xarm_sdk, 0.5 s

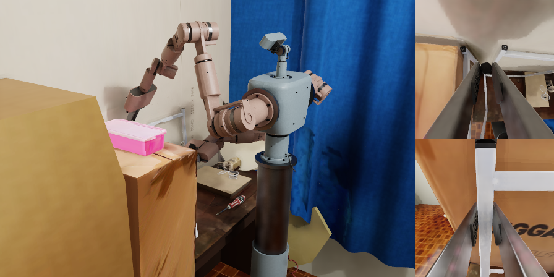R 291 293 418, -11 98 -15, 99 11 0, 17. L 617 274 566, 56 -4 -83, 4 -100 8, 18. Camera -676 1445 1089, 55 -76 -34, -81 -59 0
right.set_servo_cartesian([290.9, 293.1, 418.3, -178.7, -81.1, 95.1])
right.set_gripper_position(177)
left.set_servo_cartesian([616.9, 273.7, 565.8, 174.5, -33.5, 5.4])
left.set_gripper_position(182)

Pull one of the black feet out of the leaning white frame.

right.set_servo_cartesian([290.1, 293.1, 418.0, -177.3, -81.1, 93.7])
right.set_gripper_position(352)
left.set_servo_cartesian([616.9, 273.4, 565.7, 174.5, -33.4, 5.4])
left.set_gripper_position(129)
